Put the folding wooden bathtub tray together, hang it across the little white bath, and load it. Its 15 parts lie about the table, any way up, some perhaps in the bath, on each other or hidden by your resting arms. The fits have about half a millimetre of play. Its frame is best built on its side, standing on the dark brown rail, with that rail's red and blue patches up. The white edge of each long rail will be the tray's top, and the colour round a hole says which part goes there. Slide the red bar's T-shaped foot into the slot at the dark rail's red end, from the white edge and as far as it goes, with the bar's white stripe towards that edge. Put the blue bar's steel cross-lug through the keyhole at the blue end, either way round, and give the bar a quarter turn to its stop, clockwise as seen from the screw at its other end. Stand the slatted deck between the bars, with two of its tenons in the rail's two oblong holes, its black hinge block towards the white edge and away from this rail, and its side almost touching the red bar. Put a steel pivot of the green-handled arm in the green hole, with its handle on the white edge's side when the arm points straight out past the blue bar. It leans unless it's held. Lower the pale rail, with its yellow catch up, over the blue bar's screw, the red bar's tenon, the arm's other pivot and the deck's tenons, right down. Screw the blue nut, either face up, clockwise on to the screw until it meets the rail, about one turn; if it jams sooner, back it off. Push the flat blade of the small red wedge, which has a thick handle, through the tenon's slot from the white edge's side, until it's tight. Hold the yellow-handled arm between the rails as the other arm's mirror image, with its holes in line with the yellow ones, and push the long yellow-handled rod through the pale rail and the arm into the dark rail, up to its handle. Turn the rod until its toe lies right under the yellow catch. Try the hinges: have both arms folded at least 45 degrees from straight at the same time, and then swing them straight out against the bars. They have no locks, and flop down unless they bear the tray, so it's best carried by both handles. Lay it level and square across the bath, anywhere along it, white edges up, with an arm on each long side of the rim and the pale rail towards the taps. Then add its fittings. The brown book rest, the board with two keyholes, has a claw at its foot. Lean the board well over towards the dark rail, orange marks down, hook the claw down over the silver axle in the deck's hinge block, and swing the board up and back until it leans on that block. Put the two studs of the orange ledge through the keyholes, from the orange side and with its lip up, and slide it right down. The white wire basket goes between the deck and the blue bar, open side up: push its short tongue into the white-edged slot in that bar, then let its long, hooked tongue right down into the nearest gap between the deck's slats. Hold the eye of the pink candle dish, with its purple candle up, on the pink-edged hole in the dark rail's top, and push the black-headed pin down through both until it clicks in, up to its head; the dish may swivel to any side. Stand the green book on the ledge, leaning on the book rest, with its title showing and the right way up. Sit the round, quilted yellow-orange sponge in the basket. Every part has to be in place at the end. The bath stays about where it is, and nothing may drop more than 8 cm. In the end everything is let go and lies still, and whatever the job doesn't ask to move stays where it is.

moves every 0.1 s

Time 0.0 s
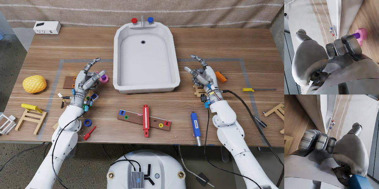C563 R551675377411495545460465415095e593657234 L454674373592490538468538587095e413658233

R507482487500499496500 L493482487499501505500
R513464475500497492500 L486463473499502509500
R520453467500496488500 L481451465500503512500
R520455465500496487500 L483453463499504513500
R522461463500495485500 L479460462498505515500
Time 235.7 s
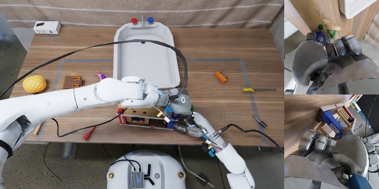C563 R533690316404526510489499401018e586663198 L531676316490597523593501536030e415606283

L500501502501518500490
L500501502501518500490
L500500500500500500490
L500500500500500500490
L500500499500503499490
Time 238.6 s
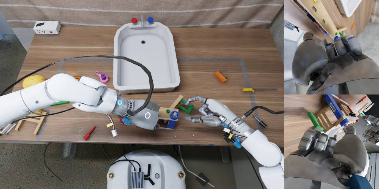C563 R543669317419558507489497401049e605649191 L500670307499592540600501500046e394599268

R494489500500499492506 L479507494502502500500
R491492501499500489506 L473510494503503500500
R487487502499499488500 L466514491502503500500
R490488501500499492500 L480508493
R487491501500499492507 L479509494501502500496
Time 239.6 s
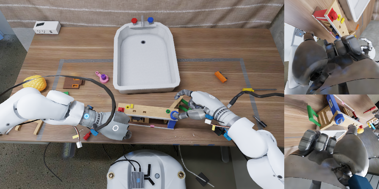C563 R533665319441581504486496401063e613644204 L476680303503588547600501492045e382599251

R467499500499498488500 L468517493501502500500
R476497500500497493500 L481510494
R474499500500497493500 L480511494501501500500
R471505502500499489500 L473514495502502500500
R461505500499498488500 L467518492501502500500
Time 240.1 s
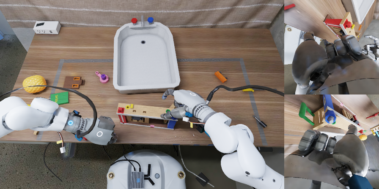C563 R520668320459591501485495401065e613642228 L460687302504586550599502487045e378598241

R470501499500497493500 L480512494
R468502500500497493500 L479513496500501500500
R468507502499499491500 L474515496501502499500
R460509499499498490500e459498558 L468518495501501500500
R471505500500498493500e467500539 L478513495
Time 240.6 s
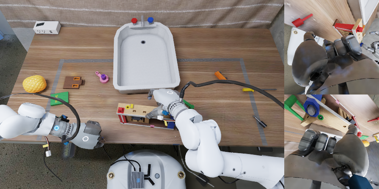C563 R505670322472596500486496401065e602641252 L448695300506586551599503484045e377598235

R483505497499498497500 L483510496e500521481
R497502501 L483508496503500499500e501523477
L480510495e501521476
Re495512491 L479511493e501516478
Re494515489 L480510493501500500500e500511481
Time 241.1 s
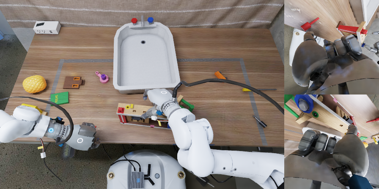C563 R503670322474597500487497401065e598642256 L442698300507585553599503483045e377603231

R500504498 L483508494
R501503499 L490506496500500500500
L494504499
Re496509492 L493503499
Re495511490 L493503500501501500500
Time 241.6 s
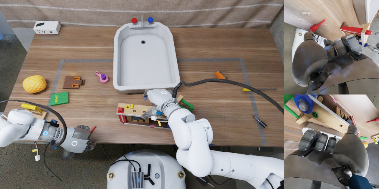C563 R503670321474597500487496401065e596646253 L437700299507584553598503483045e377605227

R501504499 L496502500
R501503500
hold
hold
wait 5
R499509501501500500500 L497506507497500499494
